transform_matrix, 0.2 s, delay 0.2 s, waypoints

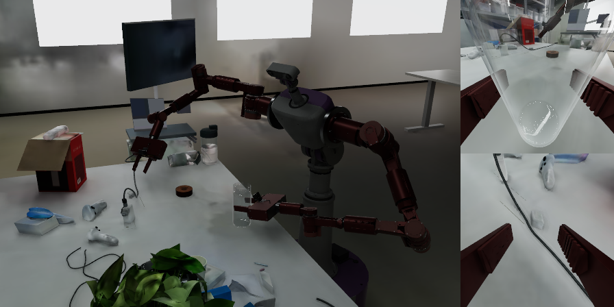R 697 -509 106, 62 35 -70, 49 -87 0, 55. L 503 46 89, 36 -92 -18, -93 -36 0, 76. Base. Camera 1473 1300 888, -55 -76 -34, -81 59 0
right matrix: 0.609 0.492 0.622 0.697 0.348 -0.871 0.348 -0.509 0.713 0.005 -0.701 0.106; gripper: 0.055
left matrix: 0.067 -0.931 0.358 0.503 -0.163 -0.364 -0.917 0.046 0.984 0.003 -0.176 0.089; gripper: 0.076
base: 0.000 0.000 0.000

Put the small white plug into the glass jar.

right matrix: 0.609 0.492 0.622 0.719 0.348 -0.871 0.348 -0.492 0.713 0.005 -0.701 0.070
left matrix: 0.065 -0.931 0.359 0.504 -0.164 -0.365 -0.917 0.047 0.984 0.001 -0.176 0.089; gripper: 0.060
base: 0.000 0.000 0.006
